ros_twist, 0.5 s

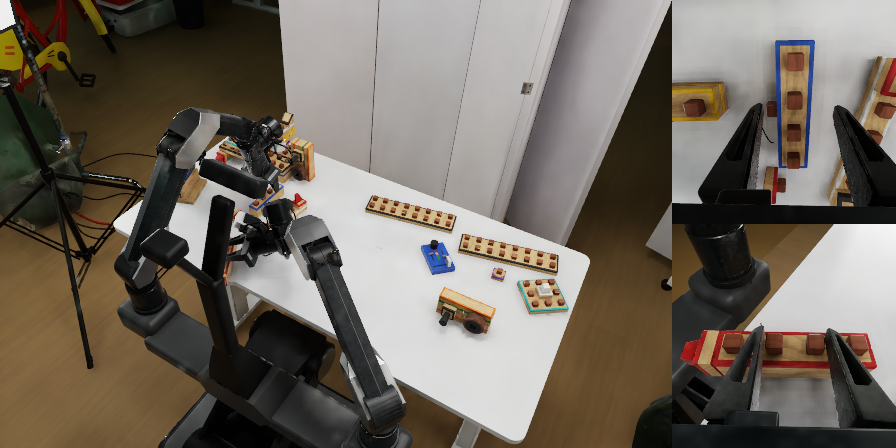R 188 216 49, -45 83 -32, 88 48 1, 46. L 441 272 67, 30 -1 -96, -3 -100 0, 57. Camera -457 -517 1042, 61 38 -69, 53 -85 0

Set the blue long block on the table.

right_twist: {linear: {x: 0.010, y: -0.019, z: 0.024}, angular: {x: 0.00, y: 0.00, z: 0.00}}
right_gripper: {position: 0.053}
left_twist: {linear: {x: -0.047, y: 0.002, z: 0.017}, angular: {x: 0.02, y: 0.44, z: -0.01}}
left_gripper: {position: 0.058}
